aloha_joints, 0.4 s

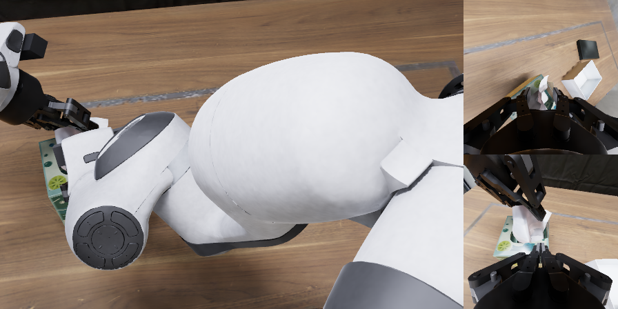R joints 54 20 -14 -121 -95 162 75, 506 170 147, 71 12 -70, 18 -98 1, 1. L joints 5 13 0 -124 -44 134 14, 580 208 170, 14 -50 -86, -41 -82 40, 44. Camera 15 45 879, 56 -8 -83, -14 -99 0
[0.085, 0.220, -0.009, -2.164, -0.772, 2.339, 0.241, 0.52, 0.946, 0.355, -0.247, -2.118, -1.659, 2.827, 1.313, 0.01]

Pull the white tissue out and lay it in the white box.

[0.075, 0.243, -0.008, -2.149, -0.778, 2.355, 0.275, 0.52, 0.935, 0.375, -0.244, -2.108, -1.659, 2.859, 1.311, 0.00]
